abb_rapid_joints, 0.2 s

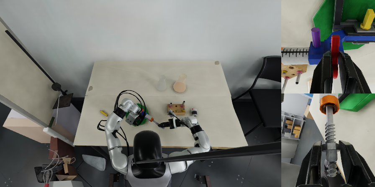R joints -46 -68 35 10 91 66 51, 250 -93 106, 3 94 -35, 39 -34 -86, 23. L joints -101 36 -60 31 50 -91 -39, 324 42 130, 26 -14 -96, 63 78 6, 9. Camera -96 17 1053, 53 1 -85, -3 -100 -3
T_ROB_R: MoveAbsJ [-46.0,-68.4,35.2,9.7,91.2,65.8,51.3], vmax, fine, tool0;
T_ROB_R: g_MoveTo 22.7;
T_ROB_L: MoveAbsJ [-100.9,36.1,-60.0,31.5,49.6,-90.6,-39.3], vmax, fine, tool0;
T_ROB_L: g_MoveTo 9.3;

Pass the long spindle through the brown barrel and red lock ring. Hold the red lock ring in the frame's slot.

T_ROB_R: g_MoveTo 0.0;
T_ROB_L: MoveAbsJ [-101.8,37.7,-64.7,28.7,51.3,-87.0,-34.3], vmax, fine, tool0;
T_ROB_L: g_MoveTo 0.0;
